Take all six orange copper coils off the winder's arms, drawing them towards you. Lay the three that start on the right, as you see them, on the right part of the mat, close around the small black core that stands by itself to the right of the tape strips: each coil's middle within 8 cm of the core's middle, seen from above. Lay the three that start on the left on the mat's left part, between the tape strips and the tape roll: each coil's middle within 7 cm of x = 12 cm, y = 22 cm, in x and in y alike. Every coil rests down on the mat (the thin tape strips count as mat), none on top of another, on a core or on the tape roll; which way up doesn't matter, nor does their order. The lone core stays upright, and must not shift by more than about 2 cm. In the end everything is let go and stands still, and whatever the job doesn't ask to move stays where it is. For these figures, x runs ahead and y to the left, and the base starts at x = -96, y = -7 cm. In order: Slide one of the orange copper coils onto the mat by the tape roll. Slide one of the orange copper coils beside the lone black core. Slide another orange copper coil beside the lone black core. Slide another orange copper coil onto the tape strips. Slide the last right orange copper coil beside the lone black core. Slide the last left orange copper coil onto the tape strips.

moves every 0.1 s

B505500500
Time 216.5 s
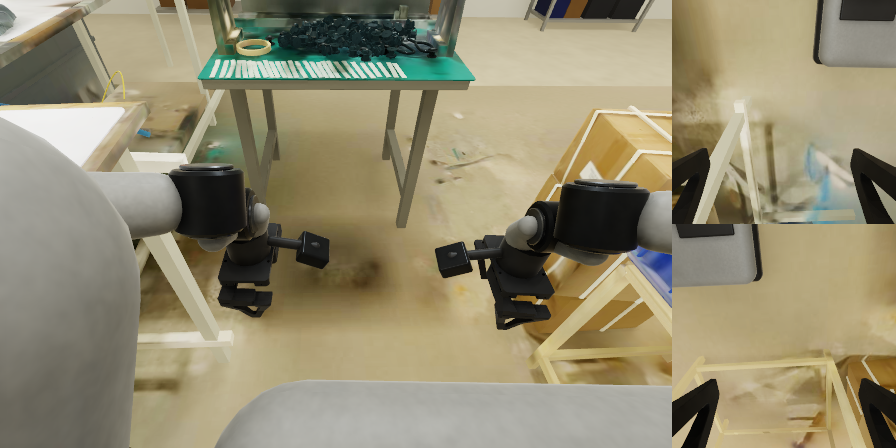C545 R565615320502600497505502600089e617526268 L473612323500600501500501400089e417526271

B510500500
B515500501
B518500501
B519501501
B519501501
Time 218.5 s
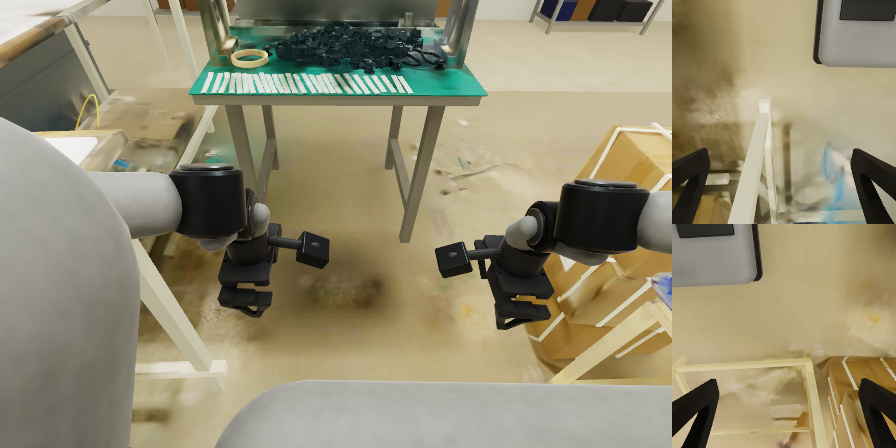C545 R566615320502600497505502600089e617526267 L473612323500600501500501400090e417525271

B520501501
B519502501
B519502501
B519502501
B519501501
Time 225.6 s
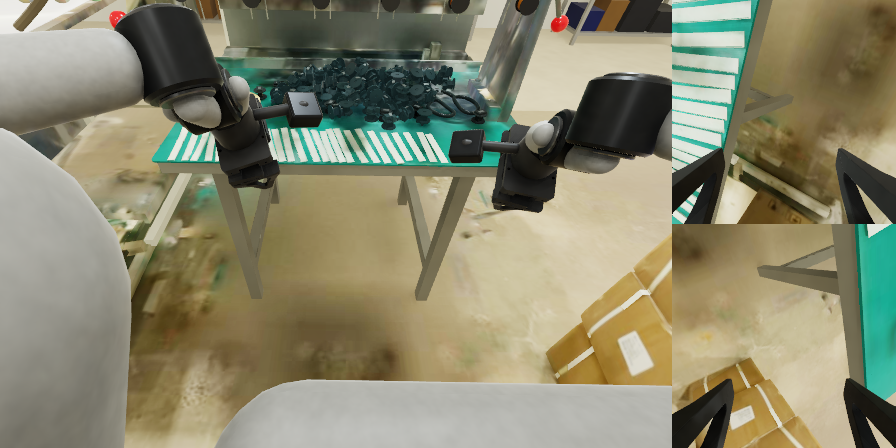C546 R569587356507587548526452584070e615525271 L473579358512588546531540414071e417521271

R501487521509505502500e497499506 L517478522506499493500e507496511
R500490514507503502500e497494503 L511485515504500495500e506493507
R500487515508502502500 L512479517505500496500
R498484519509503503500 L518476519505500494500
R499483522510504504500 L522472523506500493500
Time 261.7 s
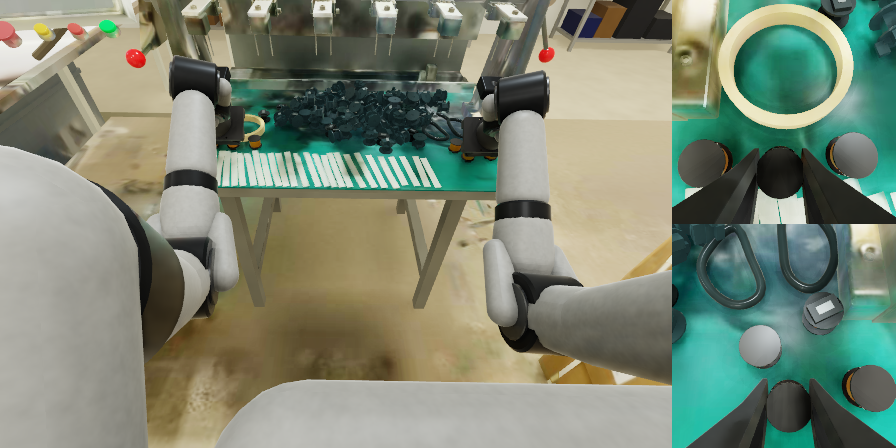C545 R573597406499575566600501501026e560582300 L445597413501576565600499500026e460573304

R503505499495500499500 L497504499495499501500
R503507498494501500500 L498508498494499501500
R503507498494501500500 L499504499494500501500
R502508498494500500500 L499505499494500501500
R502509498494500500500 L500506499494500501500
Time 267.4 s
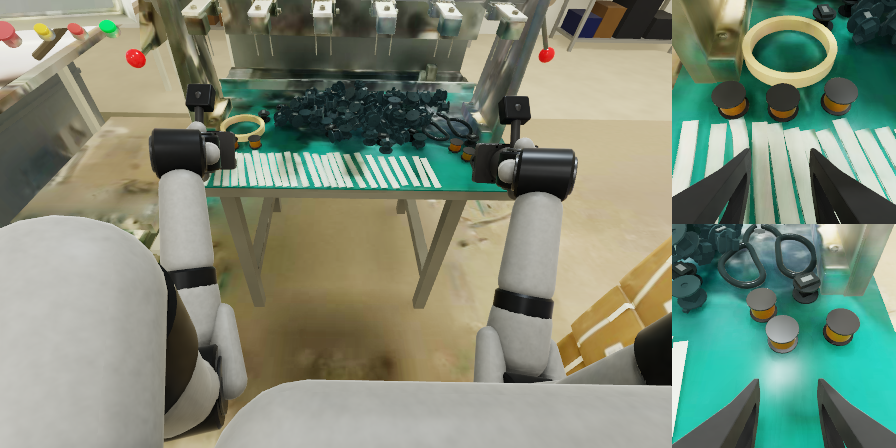C545 R574594391500552586600500500036e555601278 L444595398500553585600500500037e462596283

L500496501
L500496501
L500497501
L500497501
L500497501
L499497501
L500497501
L500498500
hold
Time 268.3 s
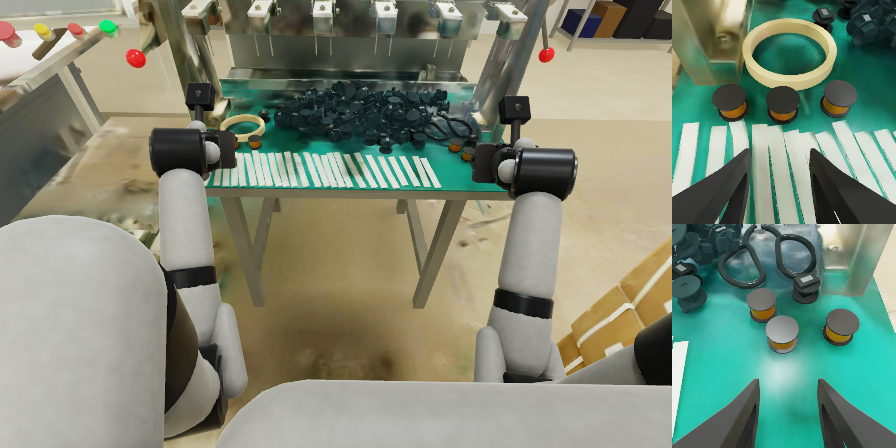C545 R574594391500552586600500500036e555601278 L444594398500553585600500500037e463596283

hold
hold
hold
hold
hold
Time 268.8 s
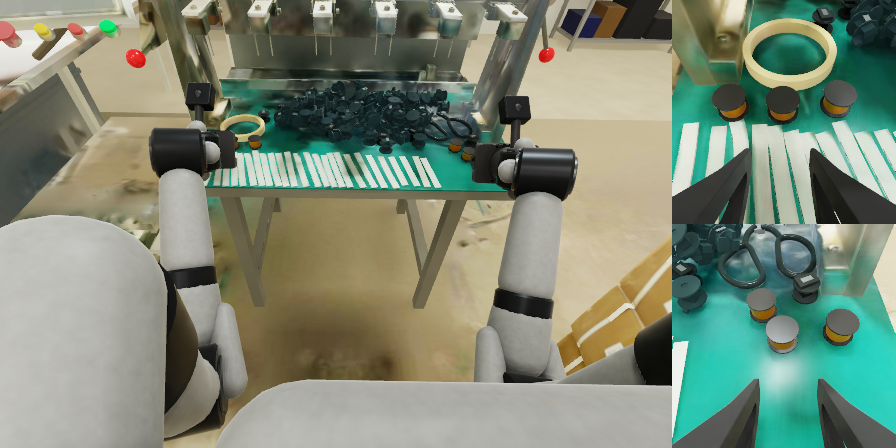C545 R574594391500552586600500500036e555601278 L444594398500553585600500500037e463596283

hold
hold
hold
hold
hold
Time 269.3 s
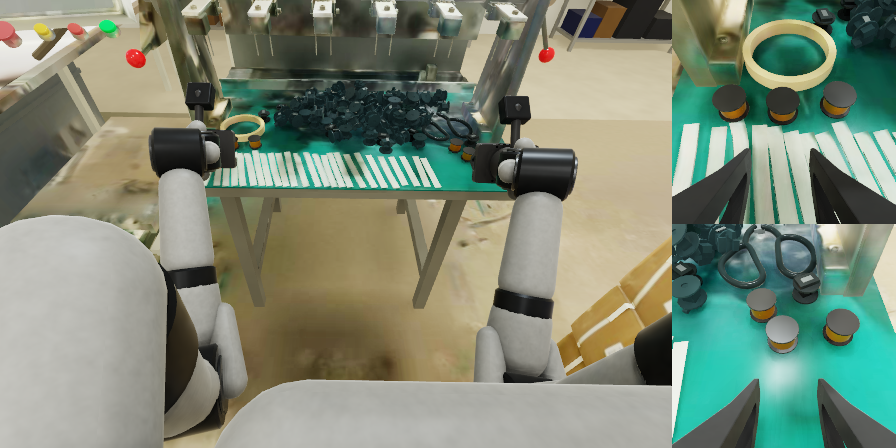C545 R574594391500552586600500500036e555601278 L444594398500553585600500500037e463596283

done
